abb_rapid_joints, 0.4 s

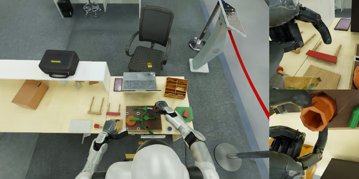R joints -54 -17 58 -56 26 13 20, 500 -156 82, 3 19 -98, 98 20 7, 37, tips 27 107 127, 18 151 137, 2 107 74, -20 110 78, -39 109 74. L joints -5 17 -19 -119 -51 -28 17, 342 173 180, 17 -35 -92, -98 -7 -16, 57, tips 55 -101 121, 63 -164 129, 28 -105 68, 7 -114 72, -12 -119 68. Camera 79 48 1291, 46 -1 -89, -4 -100 -1
T_ROB_R: MoveAbsJ [-54.1,-16.7,58.3,-56.1,26.5,12.7,20.2], vmax, fine, tool0;
T_ROB_R: g_MoveTo 36.8;
T_ROB_R: Set_thumb [26.7,107.2,126.8];
T_ROB_R: Set_index [18.2,151.0,136.9];
T_ROB_R: Set_middle [2.0,107.0,74.1];
T_ROB_R: Set_ring [-19.5,109.9,77.6];
T_ROB_R: Set_little [-39.4,108.5,74.1];
T_ROB_L: MoveAbsJ [-4.7,16.6,-18.7,-119.3,-50.6,-28.1,16.9], vmax, fine, tool0;
T_ROB_L: g_MoveTo 56.5;
T_ROB_L: Set_thumb [55.3,-101.3,120.9];
T_ROB_L: Set_index [63.2,-164.4,128.6];
T_ROB_L: Set_middle [28.4,-105.1,67.7];
T_ROB_L: Set_ring [7.3,-114.3,71.9];
T_ROB_L: Set_little [-12.5,-119.5,68.1];

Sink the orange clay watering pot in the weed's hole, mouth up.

T_ROB_R: MoveAbsJ [-54.0,-16.1,58.5,-54.6,26.9,11.9,19.5], vmax, fine, tool0;
T_ROB_R: g_MoveTo 0.0;
T_ROB_R: Set_thumb [26.7,107.0,126.9];
T_ROB_R: Set_index [18.2,150.8,136.8];
T_ROB_R: Set_middle [2.0,107.0,74.0];
T_ROB_L: g_MoveTo 58.9;
T_ROB_L: Set_thumb [55.3,-101.4,120.8];
T_ROB_L: Set_index [63.0,-164.0,128.6];
